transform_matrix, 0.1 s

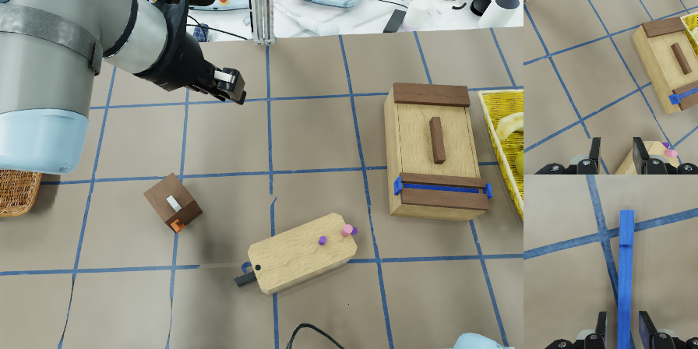R 65 -80 63, 0 1 -100, 97 -23 0, 32. L 503 55 398, 23 -44 -87, -48 -83 29, 32. Camera 174 -3 817, 41 3 -91, -3 -100 -4
right matrix: 0.231 0.973 0.005 0.065 0.973 -0.231 0.014 -0.080 0.014 0.002 -1.000 0.063; gripper: 0.032
left matrix: 0.846 -0.478 0.234 0.503 -0.348 -0.829 -0.437 0.055 0.403 0.289 -0.868 0.398; gripper: 0.032

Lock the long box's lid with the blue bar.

right matrix: 0.226 0.974 0.005 0.065 0.974 -0.226 0.012 -0.081 0.012 0.002 -1.000 0.057; gripper: 0.023
left matrix: 0.846 -0.479 0.235 0.503 -0.348 -0.829 -0.437 0.055 0.404 0.288 -0.868 0.398
